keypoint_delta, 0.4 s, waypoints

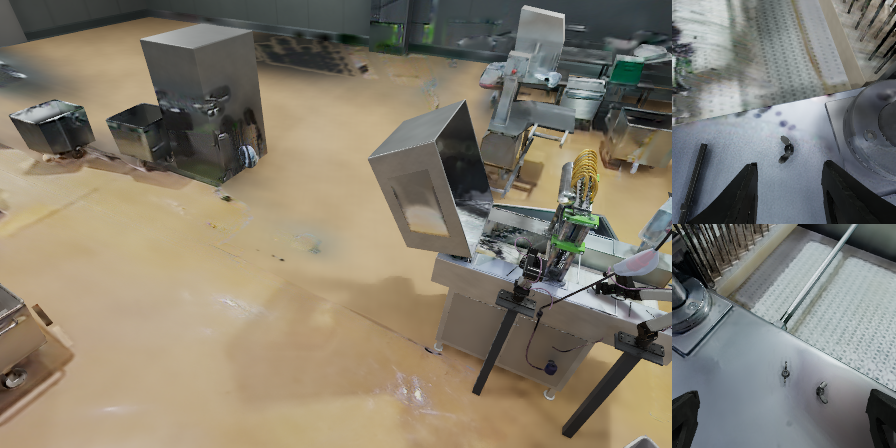R 1523 1644 1499, -6 61 79, 100 1 7, 89. L 1204 1686 1695, 46 69 56, 77 0 -63, 32. Camera 1912, 0 62 78, 100 0 0

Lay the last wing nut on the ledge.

R500503498497501499506501500 L500500500497499503504500497
